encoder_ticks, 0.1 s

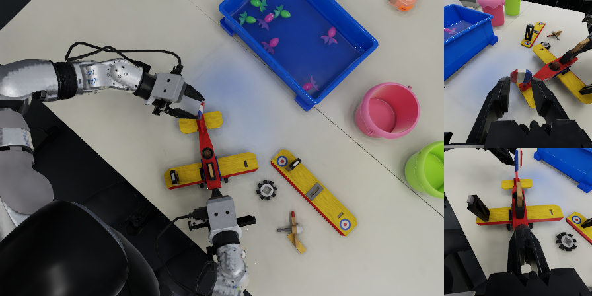R joints 5 -36 17 -45 14 46 23, 197 -53 78, 48 66 -58, 80 -60 -2, 0. L joints -55 68 -78 7 -59 -12 -28, 301 92 89, 34 -80 -49, -92 -40 0, 32. Camera 192 -68 905, 10 8 -99, 65 -76 0
2102,1639,2241,1531,2213,2569,2309,0,1420,2821,1166,2128,1378,1914,1726,32

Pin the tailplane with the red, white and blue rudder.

2102,1639,2241,1531,2213,2569,2309,0,1420,2815,1164,2137,1383,1911,1723,0
